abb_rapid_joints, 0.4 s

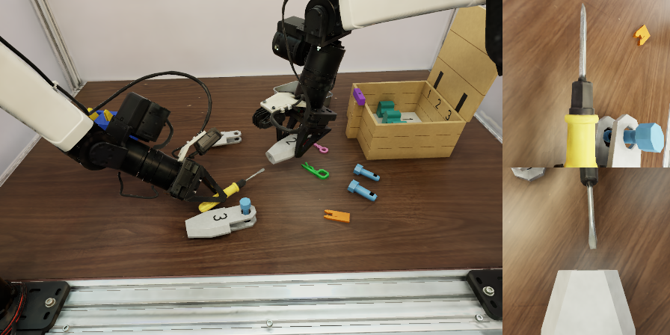R joints 43 124 103 -65 -22 -80, 279 -60 76, -20 31 -93, 84 55 0, 49. L joints -42 99 33 19 41 -15, 188 82 31, -6 -83 -56, -66 -39 65, 17. Camera -215 10 454, 75 1 -66, -1 -100 -3
T_ROB_R: MoveAbsJ [42.6,124.2,103.4,-65.4,-22.0,-80.3], vmax, fine, tool0;
T_ROB_R: g_MoveTo 49.0;
T_ROB_L: MoveAbsJ [-42.2,99.4,32.9,18.9,40.7,-15.2], vmax, fine, tool0;
T_ROB_L: g_MoveTo 17.5;

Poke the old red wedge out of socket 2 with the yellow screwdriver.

T_ROB_R: MoveAbsJ [38.3,122.0,102.5,-60.2,-20.2,-62.2], vmax, fine, tool0;
T_ROB_R: g_MoveTo 6.6;
T_ROB_L: MoveAbsJ [-37.6,79.6,27.8,-1.4,20.2,-5.5], vmax, fine, tool0;
T_ROB_L: g_MoveTo 0.0;
